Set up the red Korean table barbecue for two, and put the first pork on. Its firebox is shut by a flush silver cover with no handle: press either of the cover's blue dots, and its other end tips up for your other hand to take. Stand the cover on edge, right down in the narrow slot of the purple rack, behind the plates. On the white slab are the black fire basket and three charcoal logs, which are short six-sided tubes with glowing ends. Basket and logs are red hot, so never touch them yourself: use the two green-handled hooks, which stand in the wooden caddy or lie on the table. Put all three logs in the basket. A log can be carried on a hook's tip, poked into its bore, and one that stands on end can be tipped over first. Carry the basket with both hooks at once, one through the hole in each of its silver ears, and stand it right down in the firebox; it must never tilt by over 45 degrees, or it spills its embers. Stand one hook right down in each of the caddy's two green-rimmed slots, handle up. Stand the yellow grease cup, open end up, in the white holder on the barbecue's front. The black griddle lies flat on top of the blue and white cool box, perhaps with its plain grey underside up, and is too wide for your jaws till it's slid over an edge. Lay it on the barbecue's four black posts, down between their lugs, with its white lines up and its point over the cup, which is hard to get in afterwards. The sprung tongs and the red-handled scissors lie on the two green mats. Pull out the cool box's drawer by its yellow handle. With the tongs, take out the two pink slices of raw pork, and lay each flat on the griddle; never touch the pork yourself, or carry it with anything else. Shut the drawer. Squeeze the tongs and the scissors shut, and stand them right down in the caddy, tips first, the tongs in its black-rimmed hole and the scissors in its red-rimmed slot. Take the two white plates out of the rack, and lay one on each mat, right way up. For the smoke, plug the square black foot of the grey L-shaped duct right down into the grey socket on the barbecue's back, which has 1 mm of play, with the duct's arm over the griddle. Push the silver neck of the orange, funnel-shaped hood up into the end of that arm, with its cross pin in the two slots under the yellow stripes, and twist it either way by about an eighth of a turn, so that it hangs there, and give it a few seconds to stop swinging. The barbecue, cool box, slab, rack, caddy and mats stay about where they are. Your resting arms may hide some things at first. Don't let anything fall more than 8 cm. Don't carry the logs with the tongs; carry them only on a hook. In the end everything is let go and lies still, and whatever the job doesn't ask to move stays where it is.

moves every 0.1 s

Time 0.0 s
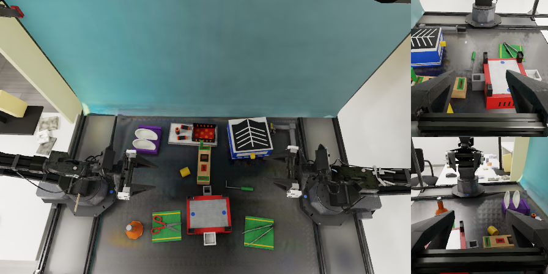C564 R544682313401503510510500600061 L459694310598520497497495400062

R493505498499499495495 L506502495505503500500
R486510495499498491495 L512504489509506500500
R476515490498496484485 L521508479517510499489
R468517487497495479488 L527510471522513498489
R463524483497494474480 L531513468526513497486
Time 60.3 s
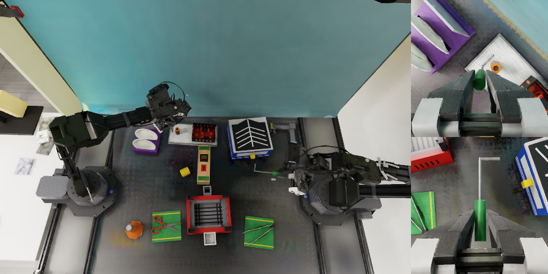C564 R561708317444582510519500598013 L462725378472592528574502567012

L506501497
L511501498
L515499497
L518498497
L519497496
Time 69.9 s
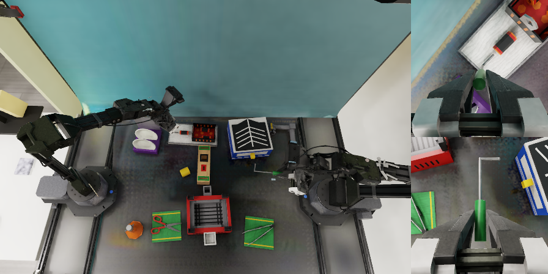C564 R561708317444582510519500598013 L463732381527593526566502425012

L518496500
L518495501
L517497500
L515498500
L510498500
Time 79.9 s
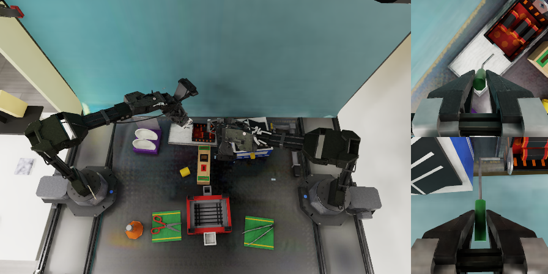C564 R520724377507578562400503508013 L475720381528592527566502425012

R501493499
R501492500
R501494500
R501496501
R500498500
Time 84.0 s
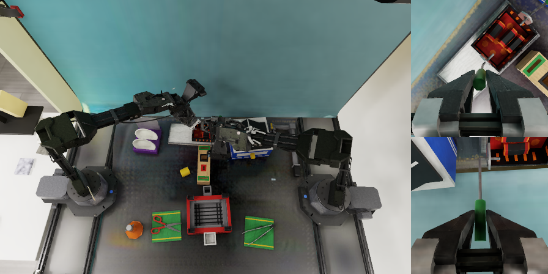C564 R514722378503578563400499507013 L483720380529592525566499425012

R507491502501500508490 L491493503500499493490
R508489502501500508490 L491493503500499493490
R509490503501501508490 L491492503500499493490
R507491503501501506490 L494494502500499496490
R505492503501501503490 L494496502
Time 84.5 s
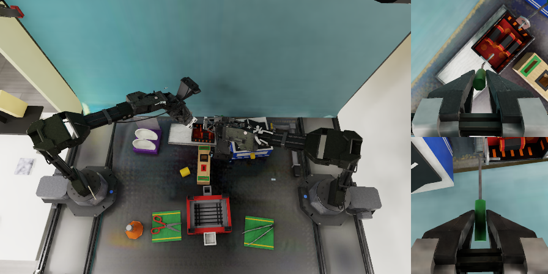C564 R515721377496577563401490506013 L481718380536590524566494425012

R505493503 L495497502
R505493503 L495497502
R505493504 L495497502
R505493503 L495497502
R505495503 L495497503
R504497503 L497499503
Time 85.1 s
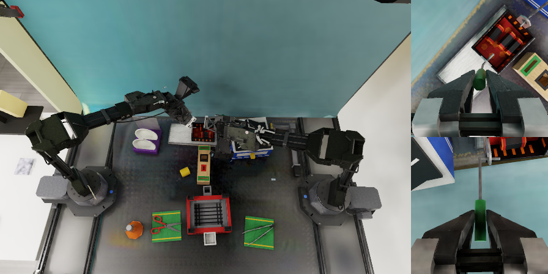C564 R515719378496577564401489507013 L481718380536590525567493426012

R502498502 L498500502
hold
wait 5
R501490500 L500490500
R500480500 L500480500
R499464500 L501463501
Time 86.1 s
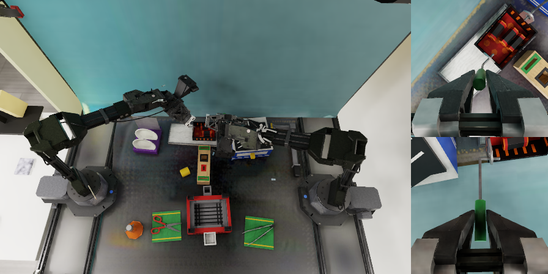C564 R517716378497577564401490507013 L480714380536590524567493426012

R498452500 L502452501
R497450497 L503449498
R497452494 L503451494
R497462484 L503463484
R497470475500498502490 L504472475
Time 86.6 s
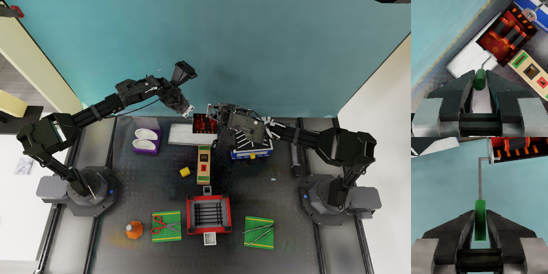C564 R518700377498577564401490509013 L479698379535590525568493427012

R496484464499497501490 L507483463
R495491457500496501490 L508489458501500499490
R496497461500497501490 L507496461
R497501461500497500490 L506500460
R499501460500497500490 L505502458500500500490
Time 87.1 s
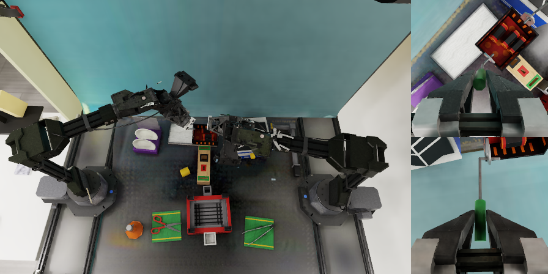C564 R518695361495577564401488507013 L481693363537589526569493428012

R499501461 L504501459
R499502460 L505502458500500501490
R499503458499497499490 L504503457
R499502461499497499490 L504502459
R499502459 L505502458500500501490
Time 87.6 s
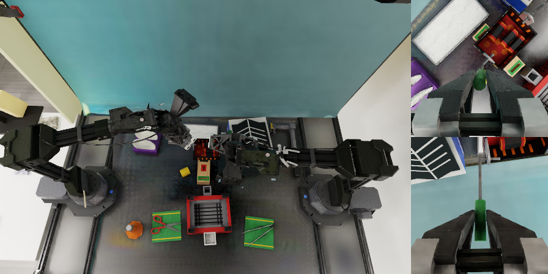C564 R519694345494577563401488505013 L482693346536589527570493429012

R500503457 L504502458
R500503459500497500490 L504503460
R499503458500496500490 L504503459
R500503458500497499490 L503503458501500501490
R500504460 L503504460
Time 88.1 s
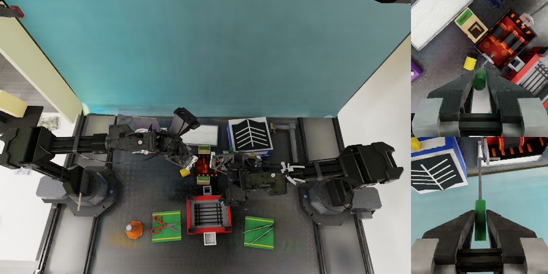C564 R520694329492577563401488503013 L483693329536589527571492430012

R500504459 L504503459501500501490
R499504458500497499490 L504503458
R499504460500497499490 L504503460
R498504459 L506504459501500502490
R498504458500498498490 L506502459
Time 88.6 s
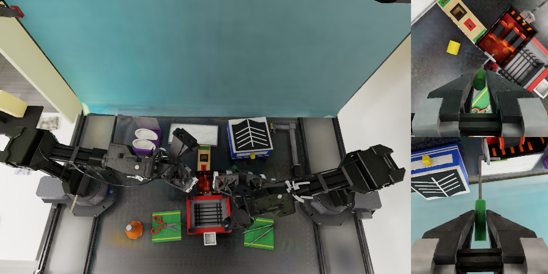C564 R521694313491577563401487501013 L483693313536589527572492431012

R497505459500498498490 L506503460
R497505457500497498490 L506503458501500501490
R498505455 L506502457
R497505462 L506502463
R497508465 L505505467502500501490
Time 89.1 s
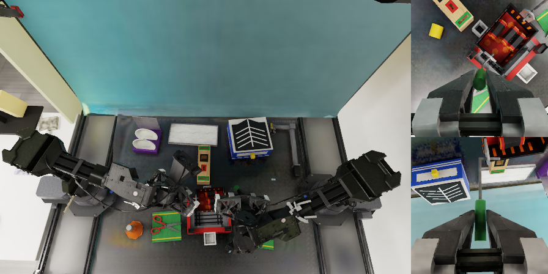C564 R522694298490577563401488499013 L484693297535590527573491432012

R497512469500498499490 L505508471
R496511476 L504507479
R496515482 L503512487
R496518488 L504516492
R496521490 L503520493
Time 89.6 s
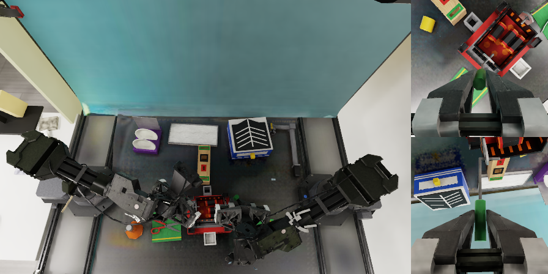C564 R522697292489577562401487499013 L485696291536589527574491433012

R498521491 L501520493
R499520492501498497490 L501518494
R499519493501498497490 L501517496
R498518493501498498490 L500516496
R498519494 L500515497
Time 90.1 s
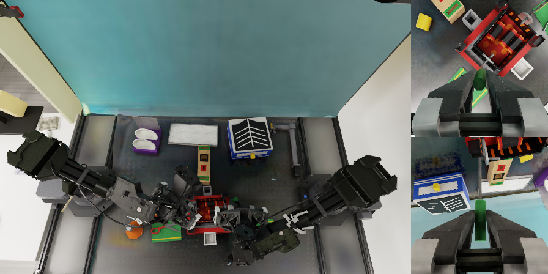C564 R521701292489577562401487499013 L485700290536589527573491433012

R499518494 L500515497
R499515493 L501513496
R499513494501499497490 L500511496
R499511494501499497490 L501509496
R499510494 L501507496
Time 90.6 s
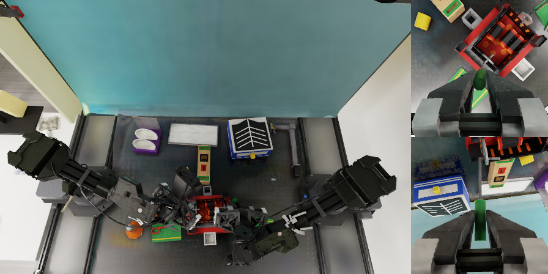C564 R521703291489577562401487499013 L485702290536589527573491433012

R499509495 L500507497
R499509494 L500505497
R499506496 L499503498
R500503497 L500502499
R499502498
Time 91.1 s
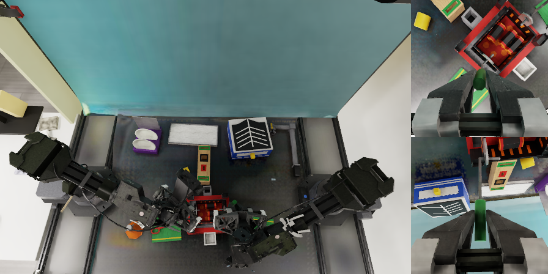C564 R521706290490577563401489498013 L485704289535589528573493432012

hold
hold
hold
hold
R498500500 L499502499500499500490
R497503501500499500490 L497503499
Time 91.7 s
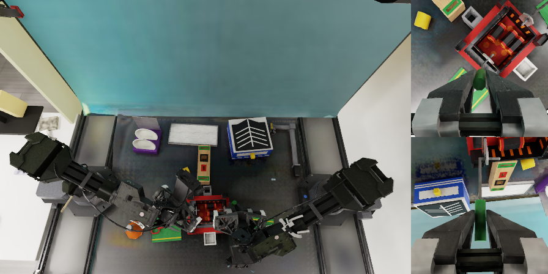C564 R521706290490577563401489497013 L485704289534589529574493433012

R495505501 L496505498
R495505502 L496505499500499500490
R497504503 L498503499
R498501503
R499501503
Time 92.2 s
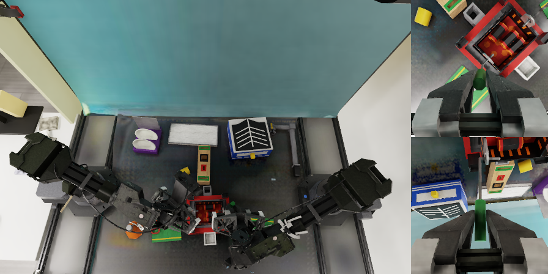C564 R520708290489577563401489496013 L484706289534590529574494434012

R499501502
R500500503
R499500503
R500502502 L500503501
R500504502 L500505500
R500507501 L500508501
R501507501 L501506500
R502508501 L500507500
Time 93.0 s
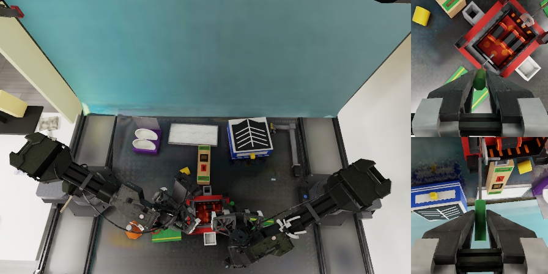C564 R519709290489577562401489496013 L484708289534589529574493434012

R502509501 L500508501
R502509501 L500508500
R501509500 L500509500
R501510500 L500509500
R501509501 L500508501
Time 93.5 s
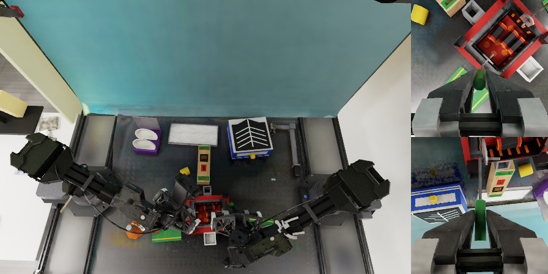C564 R519712290489577562401489496013 L484711289534589529574493434012

R502509501 L500508500
R502509501 L500509500
R502509501 L500508500
R502509501 L500509501
R501510501 L500509501
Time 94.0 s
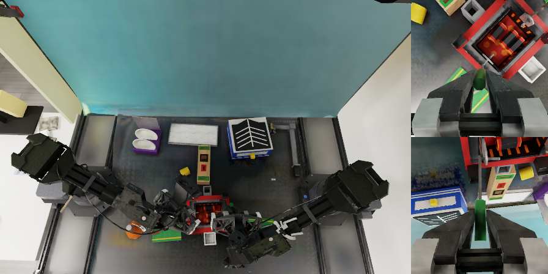C564 R519715290489577562401489496013 L484714289534589529574493434012

R502509501 L500508500
R502509501 L500509501
R502510501 L500509501
R502510501 L500509500
R502509501 L500507501
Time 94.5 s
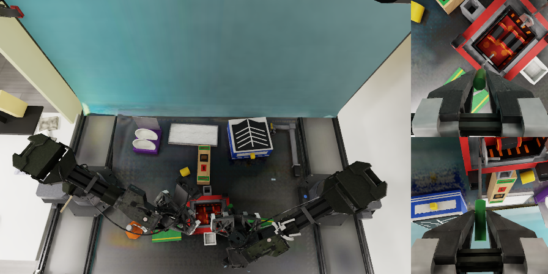C564 R519718290489577562401489496013 L484717289534589529574493434012

R502509501 L499507501
R502509501 L500506501
R502506501 L500504500
R502504501 L499503500
R503504501 L499503500
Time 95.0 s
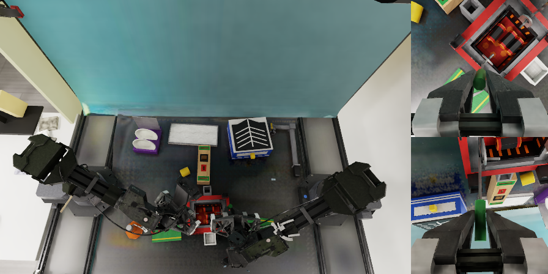C564 R519719290488577563401488496013 L484718289535589529574493433012

R503503501 L498504501
R503503501 L499503500
R501502500 L499502501
hold
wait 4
R508501500500499500490 L494500499
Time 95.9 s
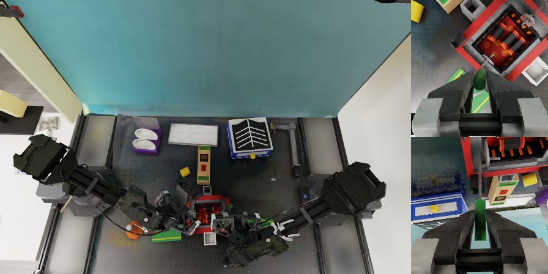C564 R520721290490577563401489496013 L484719289534589529574493434012

R515501499 L488500500
R518498499 L485498498
R519496499 L484496499
R513495498 L489497499
R506495497 L496495499
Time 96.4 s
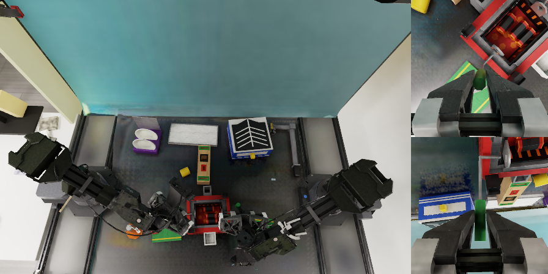C564 R526722291491577564400491497013 L478720288533590529575494434012

R502483497 L500483499
R501471497 L500471499
R499460499498499503490 L499459499499502498490
R497455500498499503490 L499455499498503498490
R493462510 L492465500498510499490
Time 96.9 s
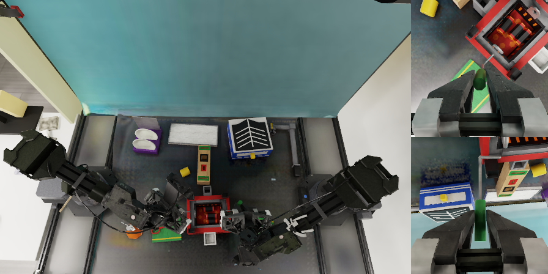C564 R527712292490577563401491496013 L477710289533590529573495432012

R490473520499500501490 L485476501497515500490
R484478538499502500490 L474484504497522501490
R479478549 L467488506497527501490
R476481559500502500490 L463490506498530499490
R474482562500502500490 L462494505498531498490
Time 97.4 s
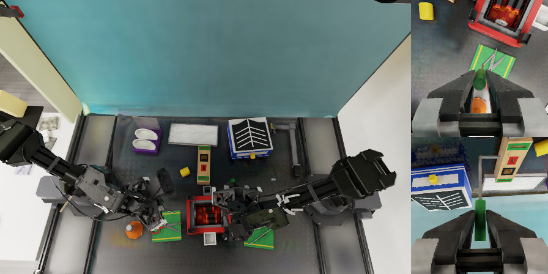C564 R520706311495577563400495498013 L463704290539591512540495409012

R474488564500502499490 L462497504498532496490
R473494564501502499490 L463500504499531495490
R472500563501502499490 L464503502500530493490
R472504562501501499490 L465506501500530491490
R472512561501501499490 L468507499501529490490
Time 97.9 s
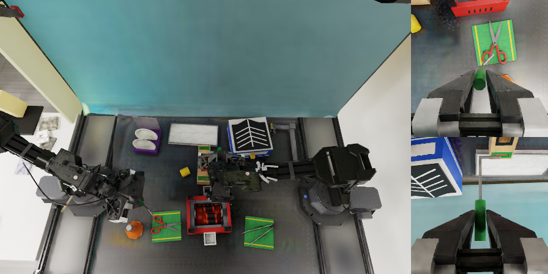C564 R510708339501577563400499502013 L446705291548587491489495401012

R474517559501501499490 L471508499502527489490
R477521550501501499490 L478509498502521491490
R480522541 L485508498501515493490
R485521524 L493505499500508496490
R489518512 L499502500
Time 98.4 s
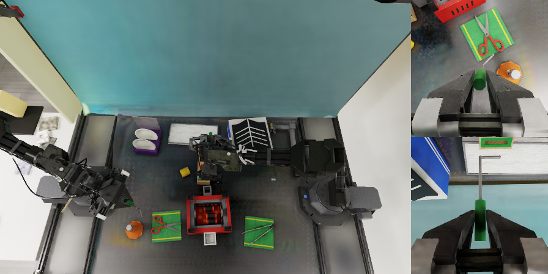C564 R504720358505577563400502505013 L437707291554582479463501407012

R493507503 L502500500
R496501500 L503500499
R498497498 L503501499
R499497499 L503501499
R499497499 L502502500
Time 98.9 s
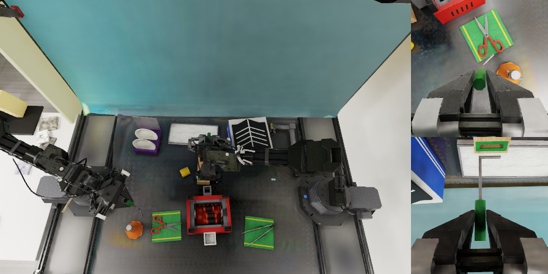C564 R502722358503577564400501504013 L438707291554582479463501407012

R499497499
R499497499
R499497499
R499497499
R499498499
R499498499
hold
R499498499
R500498500
hold
R499498499
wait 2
R499502499501500500490
R498504499503500499490
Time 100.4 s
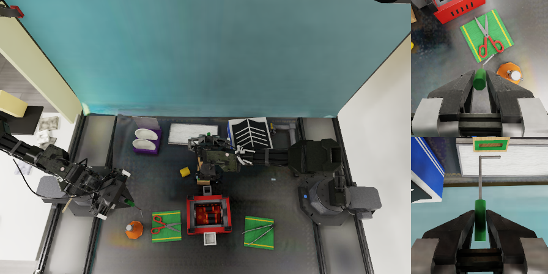C564 R502721358503576565400500504013 L438707291554582479463500407012

R498506498504500499490
R499509498
R501515500
R502515501
R502514500
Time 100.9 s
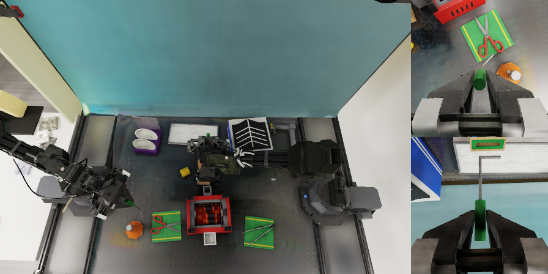C564 R501722358502574567400499504013 L438707291554582479463500407012

R500511500
R501510500
R501509501
R501509500
R501507500
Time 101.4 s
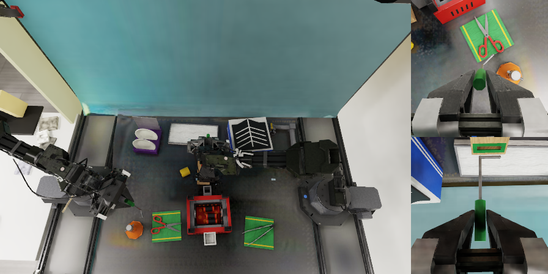C564 R502724358503574567400501504013 L438707291554582479463500407012

R501505500
R500502500
hold
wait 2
R501504502
R501506502
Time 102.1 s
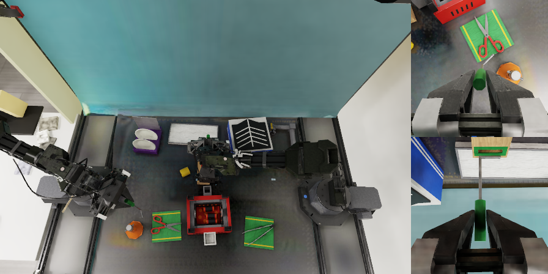C564 R502725358503574567400501504013 L438707291554582479463500407012

R501506503
R501506503
R501507502
R501506502
R500506502
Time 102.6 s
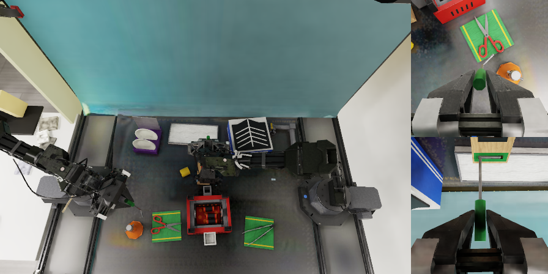C564 R502727358503574567400501503013 L438707291554582479463500407012

R501509502
R501509501
R501511501
R501508501
R501507501
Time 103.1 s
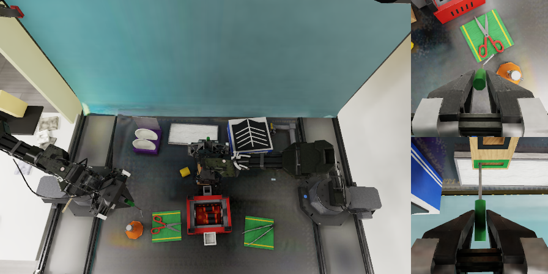C564 R502731358503574567400501503013 L438707291554582479463500407012

R501507503
R500508502
R500508502
R499507502
R500508502
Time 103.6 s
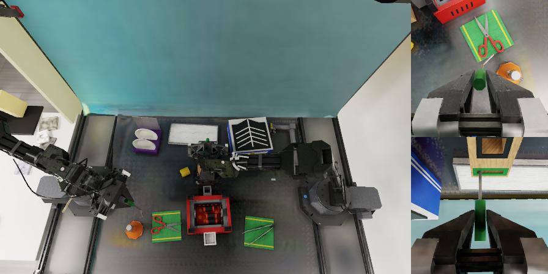C564 R501733358503574567400502503013 L438707291554582479463500407012

R500506502
R500507502
R501508502
R501507501
R501504501
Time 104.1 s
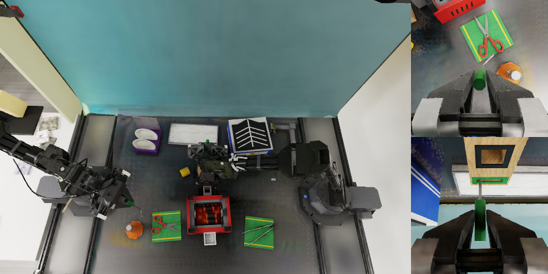C564 R501737358503574567400501503013 L438707291554582479463500407012

R501502501
R501501501
R501500502
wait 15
R500499500500501500524
R500500500500501500525
R499490492500500500519
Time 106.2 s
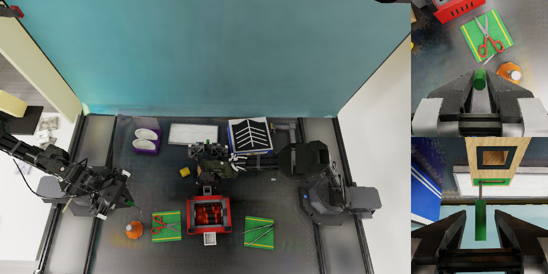C564 R502737358504574567400502504033 L438707291554582479463500407012

R497480483
R497463479
R494447478500499503500
R499446482498502506500
R505456486496505508500
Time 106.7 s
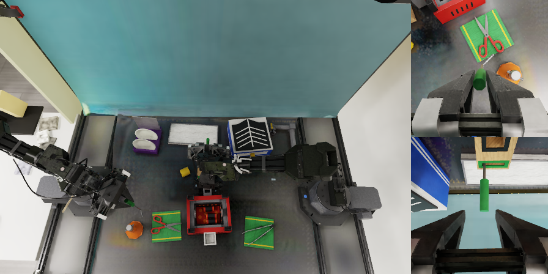C564 R503725352506575565400502507036 L438707291554582479463500407012

R515470485491511513500
R523478482488516517500
R531485479485520519500
R535489478484522520500
R537489478483523520500 L509497505500495501490
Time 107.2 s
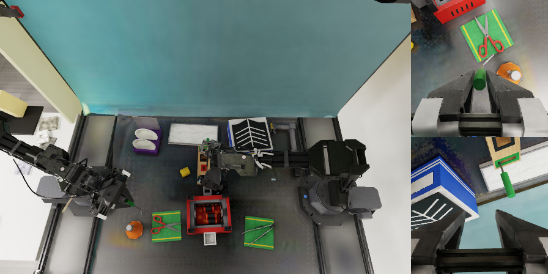C564 R514718344502587549409482536036 L438708291553582479463500407012

R537490478483523520500 L516495510500490502490
R536491477483523520500 L531490519499483503490
R535492477483523521500 L540487525499477504490
R535492477483523521500 L551487532499471505490
R535492477483523521500 L556488535499469505490
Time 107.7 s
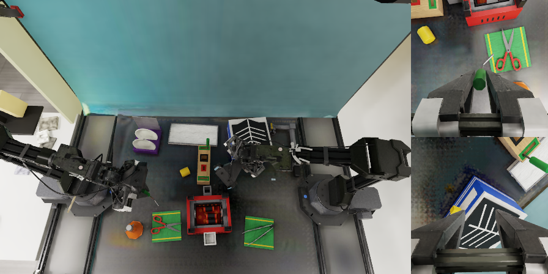C564 R531714334487595529437470571036 L454705300551586495495497400012

R535493477482523520500 L559493537499468506490
R534494477482522520500 L559496538500468506490
R534495477482522520500 L558502538500468506490
R533495477483523520500 L559506538500467506490
R533496477483523519500 L555514536500469505490
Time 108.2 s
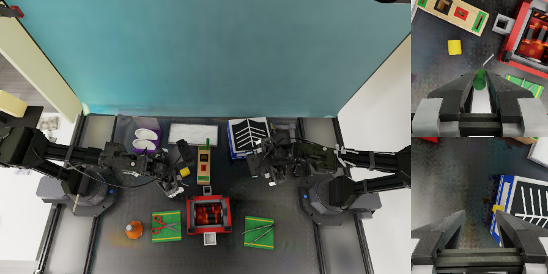C564 R547710325465593514476477594036 L479708316537591517545498411012

R533496477482522519500 L552520534500471505490
R532496478483522519500 L541522527501478503490
R530497479483521518500 L532521521501483502490
R522499483487515513500 L518518513501490500490
R516500486490511509500 L508517507501495499490
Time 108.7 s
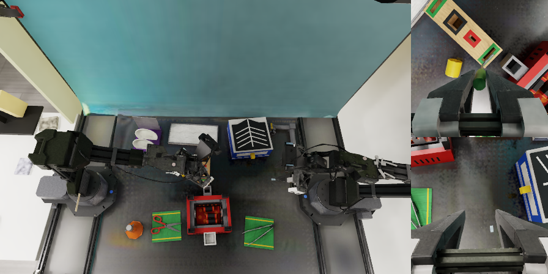C564 R560706317444582509512497599036 L494721325525593526568502427012

R507502491494505504500 L504506503
R501504495
R497505497 L499495502
R496504498 L498495502
R497505498 L498494502
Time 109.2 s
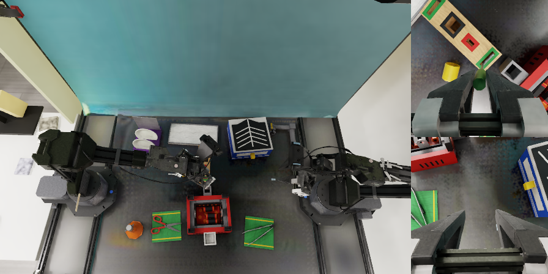C564 R562706316442581509515500599036 L495723325525593526569502427012

R496504498 L498495502
R497503498 L499494501
R498502498 L499495500
L499496500
L500497500
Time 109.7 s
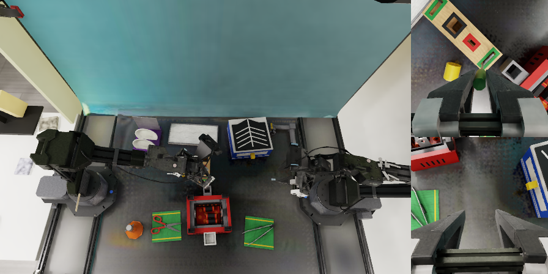C564 R561707315443581508515501599036 L495722325526593527569501428012

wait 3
L500502499
L500505499
L500508498
L501508498
L501507497
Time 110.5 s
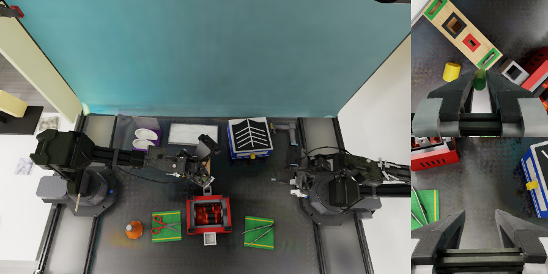C564 R561707315443582508515501599036 L494723326527592527570501428012

L500506497
L501505498
L500505498
L501505498
L501505497
L501508499
L500509498
